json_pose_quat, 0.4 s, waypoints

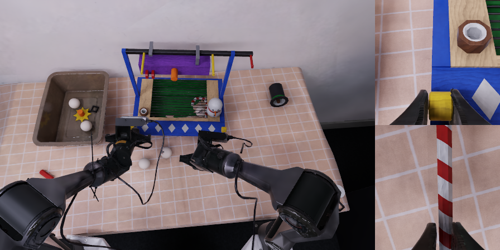R 238 -112 58, 19 -5 -98, -19 -98 1, 9. L 374 120 81, 76 -7 -64, -9 -100 0, 16. Camera 4 -29 856, 43 -5 -90, -8 -100 2
{"right": {"position": [0.238, -0.112, 0.058], "rotation": [0.015, 0.990, -0.096, 0.098], "gripper": 0.009}, "left": {"position": [0.374, 0.120, 0.081], "rotation": [0.019, 0.905, -0.042, 0.424], "gripper": 0.016}}

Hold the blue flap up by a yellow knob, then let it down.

{"right": {"position": [0.242, -0.108, 0.057], "rotation": [0.002, 0.994, -0.098, 0.045], "gripper": 0.000}, "left": {"rotation": [0.018, 0.905, -0.042, 0.423], "gripper": 0.012}}
